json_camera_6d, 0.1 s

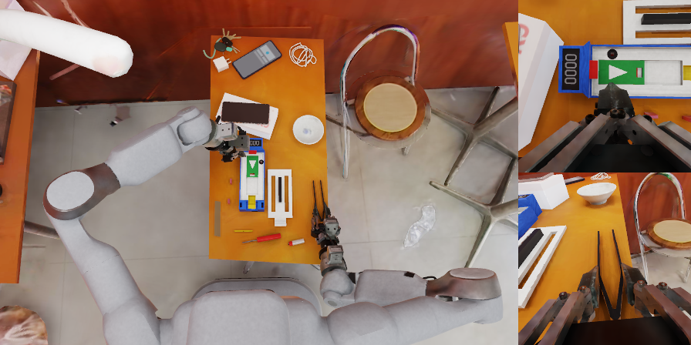R 199 107 1399, -7 -74 67, 100 -8 2, 29. L -48 -53 1375, 44 22 87, -1 97 -24, 0. Camera 1391, 0 -25 -97
{"right": {"position": [0.199, 0.107, 1.399], "rotation": [-0.041, -0.670, -0.741, 0.997, -0.080, 0.018], "gripper": 0.029}, "left": {"position": [-0.048, -0.053, 1.375], "rotation": [0.900, -0.098, -0.424, -0.010, 0.970, -0.245], "gripper": 0.000}}

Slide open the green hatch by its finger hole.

{"right": {"position": [0.199, 0.107, 1.399], "rotation": [-0.041, -0.671, -0.741, 0.997, -0.080, 0.018], "gripper": 0.027}, "left": {"position": [-0.044, -0.033, 1.374], "rotation": [0.903, -0.092, -0.419, -0.019, 0.967, -0.253], "gripper": 0.000}}
